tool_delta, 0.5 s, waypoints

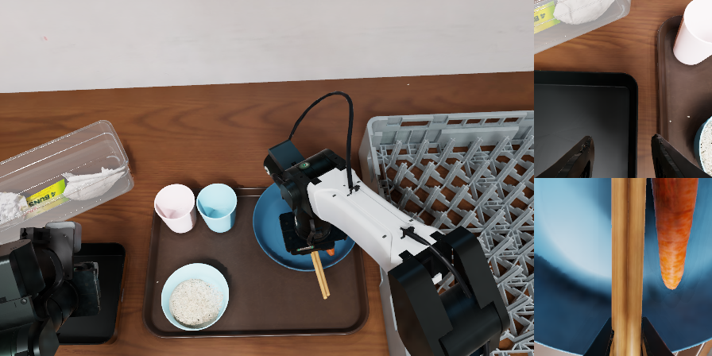R 65 805 317, 4 100 0, 98 -4 18, 13. L -297 699 239, -4 76 65, 100 0 6, 34. Camera 879, -2 87 50, 100 2 0

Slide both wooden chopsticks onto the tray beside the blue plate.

R513441424502524511495 L500500500500500500501
